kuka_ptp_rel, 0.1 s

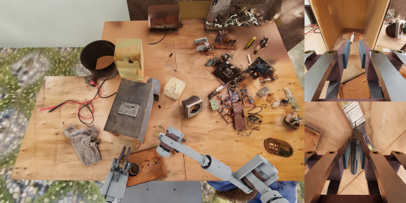R joints 140 -98 -146 -81 24 116 13, 382 -36 21, 17 -16 -97, 69 -68 24, 18. L joints -42 -79 138 -125 97 35 -80, 337 178 107, 94 -19 -30, -18 -98 7, 18. Camera 309 42 814, 37 2 -93, 1 -100 -2

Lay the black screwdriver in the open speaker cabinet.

R: PTP_REL {A1 0.17, A2 -0.48, A3 0.79, A4 -0.63, A5 -0.24, A6 1.97, A7 1.61}
R: GRIP(0.0)
L: PTP_REL {A1 1.37, A2 3.93, A3 2.24, A4 0.32, A5 6.51, A6 2.45, A7 -6.32}
L: GRIP(18.5)
